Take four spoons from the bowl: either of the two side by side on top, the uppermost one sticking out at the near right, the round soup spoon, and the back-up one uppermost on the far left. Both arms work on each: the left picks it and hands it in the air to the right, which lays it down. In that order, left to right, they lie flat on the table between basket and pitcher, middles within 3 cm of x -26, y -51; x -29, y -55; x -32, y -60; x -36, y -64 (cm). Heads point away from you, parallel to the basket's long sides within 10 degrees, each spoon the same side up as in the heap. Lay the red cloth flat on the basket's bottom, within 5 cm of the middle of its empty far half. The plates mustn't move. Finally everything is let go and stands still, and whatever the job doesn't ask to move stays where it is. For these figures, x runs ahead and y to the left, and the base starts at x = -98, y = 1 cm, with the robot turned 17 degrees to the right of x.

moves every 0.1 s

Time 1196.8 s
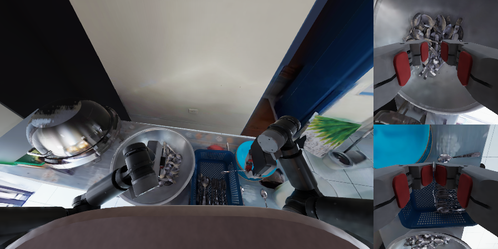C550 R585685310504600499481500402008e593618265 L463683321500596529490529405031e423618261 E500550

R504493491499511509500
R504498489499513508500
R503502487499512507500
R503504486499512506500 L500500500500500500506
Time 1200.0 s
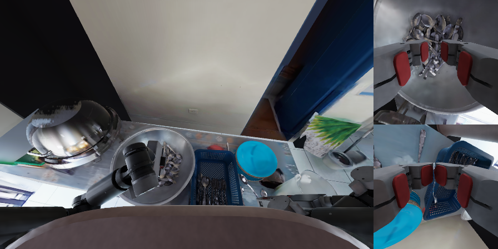C550 R593696275456588515411459480008e583623243 L463683321500596529490529405031e423618262 E500550

R503511491501507503500
R504512492501506502500e498499496
R503512493501506502500e498499498 L500500500500500500505
R503511495502507503500 L500500500500500500507
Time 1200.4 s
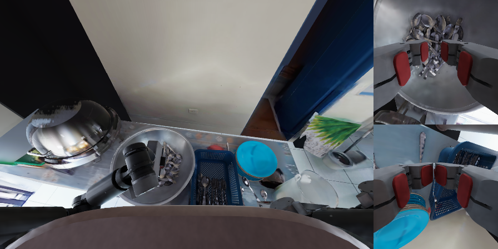C550 R594701272454586523411455489008e583623239 L463683321500596529490529405030e423618261 E500550

R502507496501504502500
R502508495500503501500
R503511495502505502500 L500500500500500500507
R503512494502506502500
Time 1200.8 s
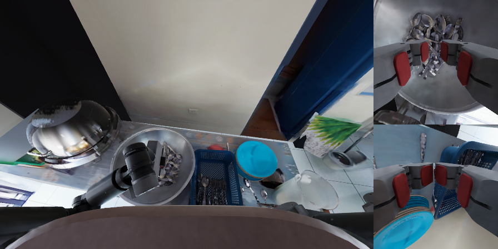C550 R595706270453584528412453494008e584623236 L463683321500596529490529405027e423618262 E500550

R503512493501505502500e502500496
R502508495501503502500e502500499 L500500500500500500505
R503509497501504502500 L500500500500500500506
R503512497502504502500
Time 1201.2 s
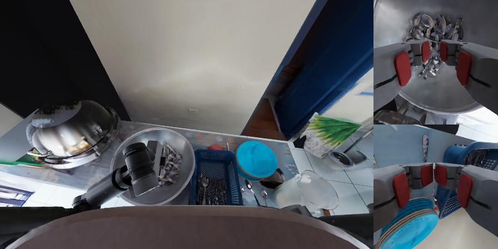C550 R596710269453582533413450498008e585624234 L463683321500596529490529405025e423618262 E500550

R503513495502504502500
R503512495501503502500 L500500500500500500508
R502512496501502502500
R502512498502502502500
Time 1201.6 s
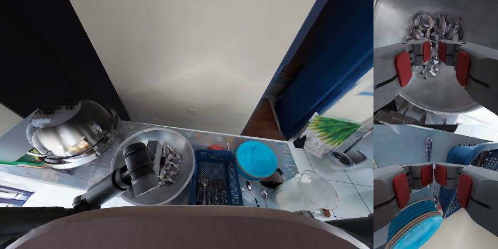C550 R597715267452580536415448501008e587624231 L463683321500596529490529405023e423618262 E500550

R502511498501502502500 L500499500500500500505
R502510497501502502500 L500500500500500500505
R502509498
R502508498501502501500
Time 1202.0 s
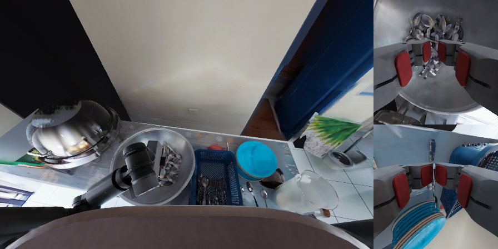C550 R598720267451578540416446502008e590625228 L463683321500596529490529405027e423618262 E500550

R501507499501502502500 L500499500500500500507
R501507498
R502506499501500501500
R501506499 L500500500500500500505
